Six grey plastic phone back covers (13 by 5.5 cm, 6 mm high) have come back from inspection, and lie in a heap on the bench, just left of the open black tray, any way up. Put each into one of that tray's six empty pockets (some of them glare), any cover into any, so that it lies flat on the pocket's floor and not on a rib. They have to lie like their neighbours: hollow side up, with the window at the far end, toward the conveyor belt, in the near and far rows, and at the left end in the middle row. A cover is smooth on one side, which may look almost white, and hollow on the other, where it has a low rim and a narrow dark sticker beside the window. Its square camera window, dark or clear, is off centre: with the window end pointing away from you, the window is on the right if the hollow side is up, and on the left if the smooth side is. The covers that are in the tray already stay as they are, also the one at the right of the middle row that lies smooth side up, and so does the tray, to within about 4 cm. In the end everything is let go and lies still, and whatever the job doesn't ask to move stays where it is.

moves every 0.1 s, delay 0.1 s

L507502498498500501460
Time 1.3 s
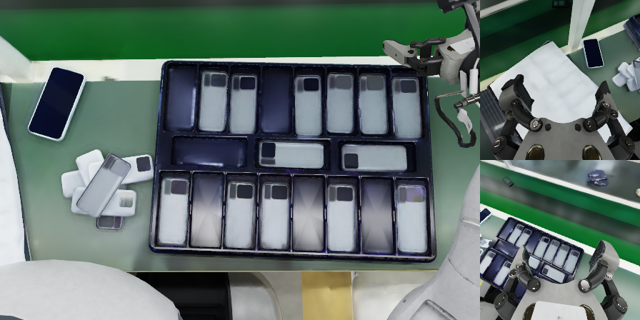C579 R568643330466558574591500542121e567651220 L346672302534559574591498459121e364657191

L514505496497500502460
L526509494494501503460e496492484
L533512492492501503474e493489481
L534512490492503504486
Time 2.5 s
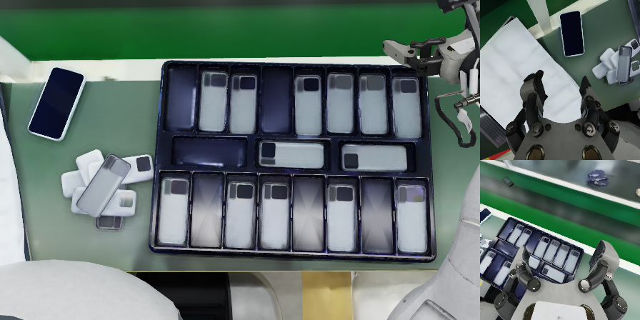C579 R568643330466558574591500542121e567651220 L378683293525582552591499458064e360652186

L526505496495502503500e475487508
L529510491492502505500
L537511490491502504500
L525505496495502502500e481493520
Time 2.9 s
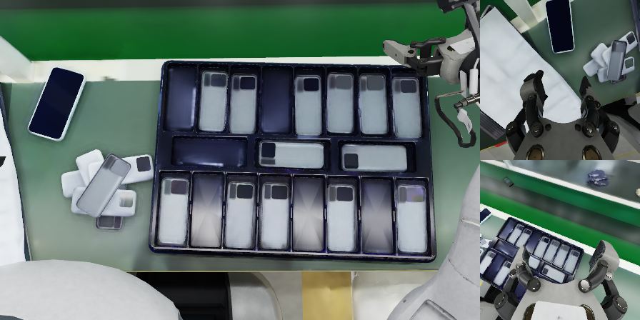C579 R568643330466558574591500542121e567651220 L388686290520588543591500458064e354650192

L526505496494502502500e477491526
L528509493491502505500
L537510493490503505500
L525506497495502503500e487495533
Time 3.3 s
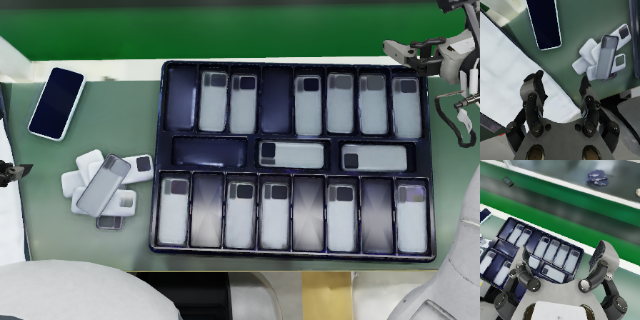C579 R568643330466558574591500542121e567651220 L400689287517593532590498457064e349649204

L523506497494503504500
L528509493491502505500
L532510493490503507500
L519506497494503505500e489472555
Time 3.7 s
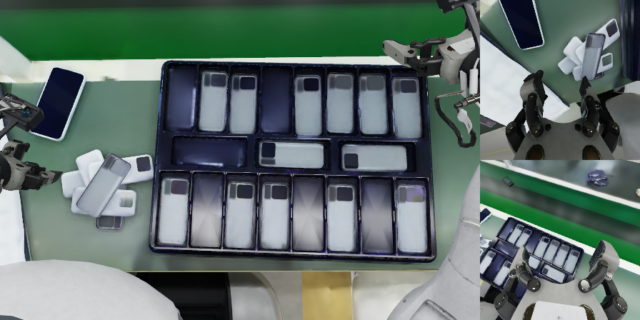C579 R568643330466558574591500542121e567651220 L412693284513597520590497457064e344642224

L518505499494503506500
L524508496491501506500
L527507496491502505500
L516504500495502504500
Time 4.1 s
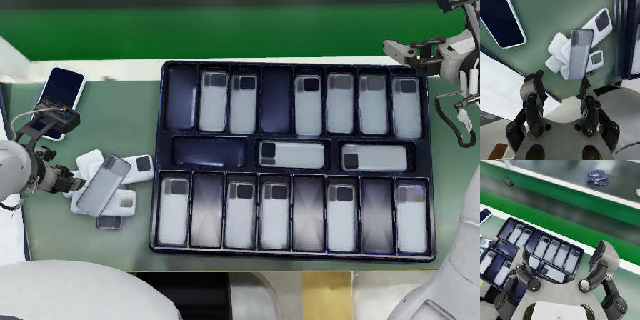C579 R568643330466558574591500542121e567651220 L421696282506599508589498455064e345634246

L513503500495502504500e514485532
L513504498493501504500e516485531
L513503500495501504500
L510503500496501503500
